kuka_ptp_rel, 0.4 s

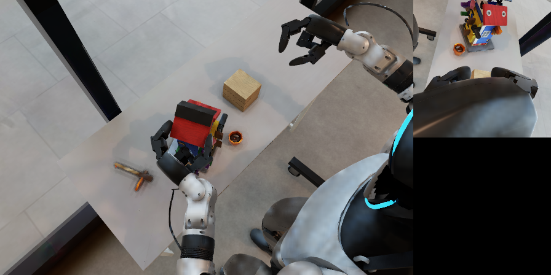R joints 8 -70 -15 -6 21 1 13, 294 -259 221, 26 75 -61, 92 0 39, 29, tips -21 68 129, -21 103 123, -51 43 53. L joints -34 41 -56 -5 -68 -9 46, 339 32 189, 37 -89 25, 93 37 -7, 83, tips 23 29 128, 23 121 127, 47 33 51. Camera 134 191 719, 28 -30 -91, -73 -68 0

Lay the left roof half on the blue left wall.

R: GRIP(34.8)
L: PTP_REL {A1 0.90, A2 -1.85, A3 -0.82, A4 4.13, A5 3.34, A6 -2.97, A7 -2.25}
L: GRIP(56.2)
